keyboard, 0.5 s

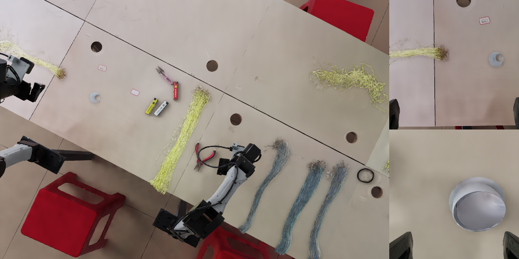R 173 1465 -52, -7 99 -9, 98 5 -20, 77. L -566 1215 273, 20 89 41, 89 1 -46, 98. Camera 1523, 1 100 8, 100 -2 0

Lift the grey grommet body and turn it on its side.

R> d11 r1 s7 i2 q3 l1
